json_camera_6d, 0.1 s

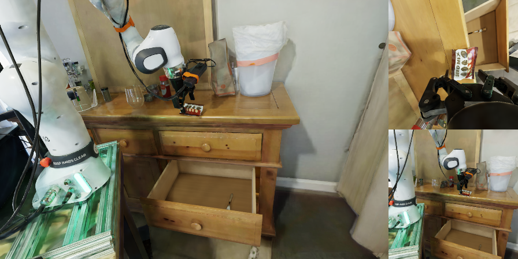R -27 -108 870, 25 70 67, -45 70 -56, 87. Camera 354, -11 -87 -47
{"arm": {"position": [-0.027, -0.108, 0.870], "rotation": [0.859, 0.163, -0.486, -0.448, 0.698, -0.558], "gripper": 0.087}}

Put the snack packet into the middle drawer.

{"arm": {"position": [-0.024, -0.101, 0.877], "rotation": [0.860, 0.157, -0.486, -0.445, 0.696, -0.564], "gripper": 0.087}}
